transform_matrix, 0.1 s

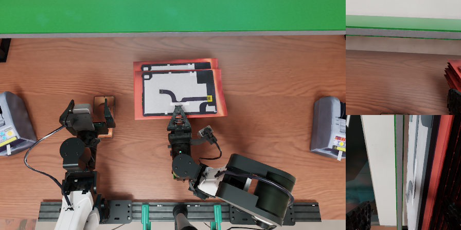R 284 10 168, 100 7 0, 0 -9 -100, 67. L 303 272 204, 99 5 -10, 5 -100 1, 94. Camera 24 29 910, 33 0 -94, 1 -100 0
right matrix: 0.072 0.002 0.997 0.284 -0.994 -0.086 0.072 0.010 0.085 -0.996 -0.004 0.168; gripper: 0.067
left matrix: 0.095 0.053 0.994 0.303 0.013 -0.999 0.052 0.272 0.995 0.008 -0.095 0.204; gripper: 0.094

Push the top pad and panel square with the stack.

right matrix: 0.082 0.021 0.996 0.249 -0.834 -0.546 0.080 0.000 0.545 -0.838 -0.027 0.153; gripper: 0.080
left matrix: 0.095 0.053 0.994 0.303 0.013 -0.999 0.052 0.272 0.995 0.008 -0.096 0.204
